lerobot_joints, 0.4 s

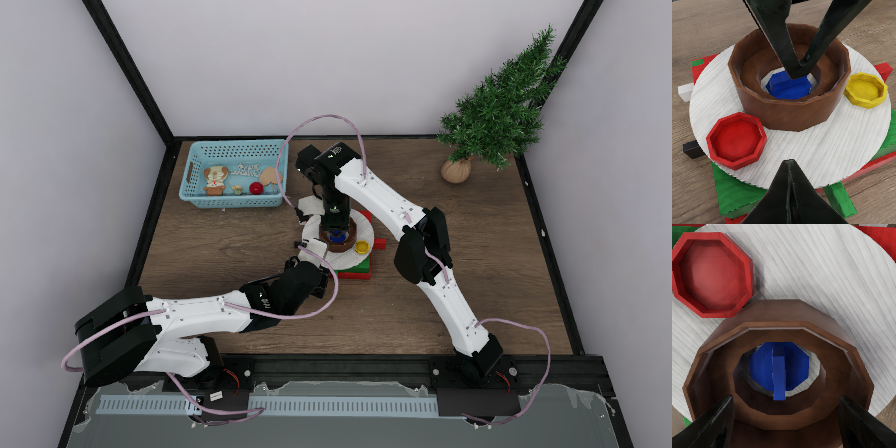R joints 43 139 140 -91 1 -46, 338 9 122, 0 0 -100, 100 -2 0, 55. L joints -62 74 30 8 -31 -22, 240 51 118, 79 -36 -51, -41 -91 0, 0. Camera -168 -8 952, 52 2 -85, 0 -100 -2
{"right_j1.pos": 43.2, "right_j2.pos": 138.6, "right_j3.pos": 140.1, "right_j4.pos": -91.1, "right_j5.pos": 0.7, "right_j6.pos": -46.1, "right_grip.pos": 59, "left_j1.pos": -61.8, "left_j2.pos": 74.0, "left_j3.pos": 29.7, "left_j4.pos": 8.3, "left_j5.pos": -31.1, "left_j6.pos": -21.6, "left_grip.pos": 0}

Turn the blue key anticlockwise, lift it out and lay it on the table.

{"right_j1.pos": 43.1, "right_j2.pos": 138.4, "right_j3.pos": 139.7, "right_j4.pos": -90.9, "right_j5.pos": 0.8, "right_j6.pos": -46.1, "right_grip.pos": 59, "left_j1.pos": -61.8, "left_j2.pos": 74.0, "left_j3.pos": 29.7, "left_j4.pos": 8.3, "left_j5.pos": -31.1, "left_j6.pos": -21.6, "left_grip.pos": 0}
